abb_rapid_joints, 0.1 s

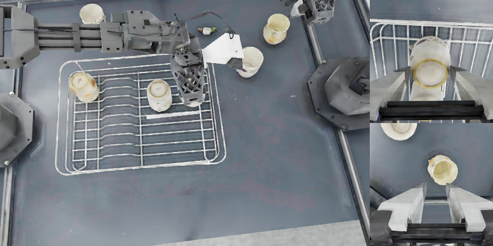R joints -48 -32 43 0 64 -53, 169 -300 184, 17 18 -97, 98 11 19, 26. L joints 4 31 -16 2 68 2, 40 -49 103, 1 -12 -99, -100 -3 0, 53. Camera -298 -9 794, 33 -2 -94, -11 -99 -2
T_ROB_R: MoveAbsJ [-48.4,-32.2,42.9,0.3,63.7,-52.9], vmax, fine, tool0;
T_ROB_R: g_MoveTo 26.2;
T_ROB_L: MoveAbsJ [4.1,30.5,-15.9,2.2,68.4,1.5], vmax, fine, tool0;
T_ROB_L: g_MoveTo 53.1;

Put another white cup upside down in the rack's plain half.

T_ROB_R: MoveAbsJ [-51.2,-25.3,42.9,0.1,63.7,-56.6], vmax, fine, tool0;
T_ROB_L: MoveAbsJ [4.4,32.3,-17.5,2.4,70.2,1.3], vmax, fine, tool0;
T_ROB_L: g_MoveTo 12.7;
